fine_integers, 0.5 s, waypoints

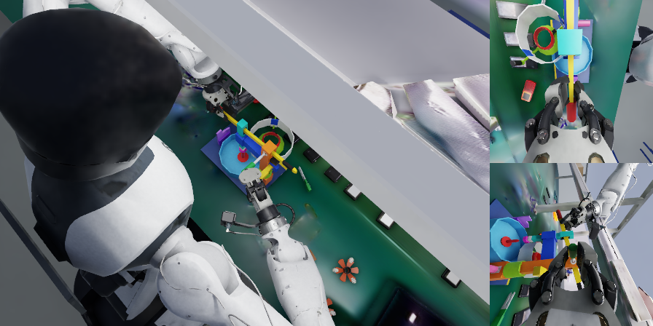R 262 -112 266, 30 95 9, 3 -10 99, 16. L 356 66 238, -1 -44 -90, -100 1 1, 8. Camera 54 -318 1131, 24 25 -94, 71 -70 0
26205,-11197,26625,3643,19758,21707,1573,35638,6615,23800,19604,-19710,4465,800

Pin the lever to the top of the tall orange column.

27052,-11265,26546,3708,19718,21689,0,35631,6615,23798,19593,-19699,4470,0
